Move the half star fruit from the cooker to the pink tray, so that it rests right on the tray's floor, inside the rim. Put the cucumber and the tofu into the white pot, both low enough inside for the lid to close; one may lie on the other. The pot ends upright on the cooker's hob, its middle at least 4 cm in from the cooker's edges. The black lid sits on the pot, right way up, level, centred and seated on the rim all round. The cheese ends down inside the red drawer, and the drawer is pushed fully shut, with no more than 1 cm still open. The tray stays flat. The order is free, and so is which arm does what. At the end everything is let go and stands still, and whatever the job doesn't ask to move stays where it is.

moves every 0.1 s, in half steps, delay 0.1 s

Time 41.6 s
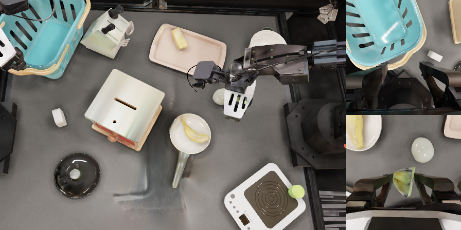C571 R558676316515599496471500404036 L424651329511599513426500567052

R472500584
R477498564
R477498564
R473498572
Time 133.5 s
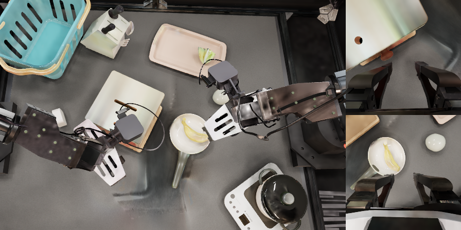C571 R544663300491598516416501446033 L479679282522596516441500581036

L407434485
L435460492
L466486492
L486500493
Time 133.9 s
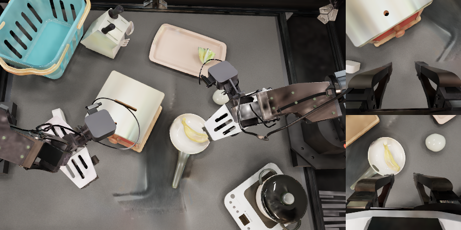C571 R544663300491598516416501446033 L468668280523596516442500581036

L490502493
L491502491
L492504494
L494502495
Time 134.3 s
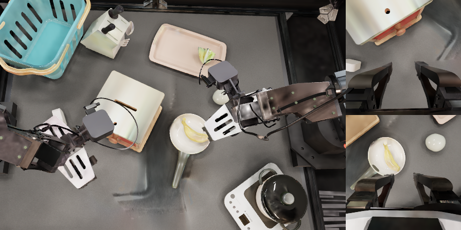C571 R544663300491598516416501446033 L467668280522596516442500581036

L496502496
L496502498
hold
hold
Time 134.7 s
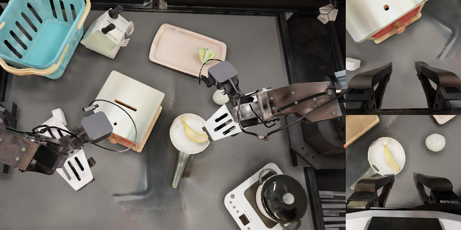C571 R544663300491598516416501446033 L466668279522596516442500582036

hold
hold
hold
hold
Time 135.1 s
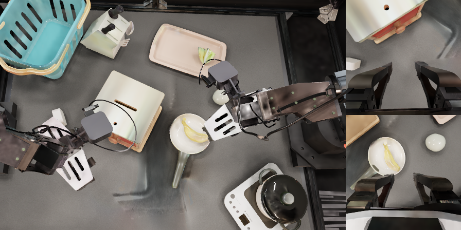C571 R544663300491598516416501446033 L466668279522596516442500582036

hold
hold
hold
hold
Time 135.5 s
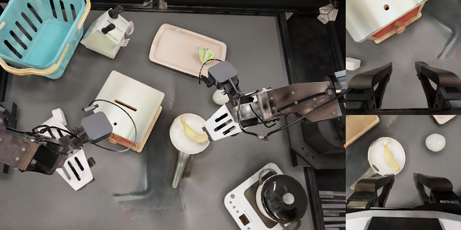C571 R544663300491598516416501446033 L466668279522596516442500581036

hold
hold
hold
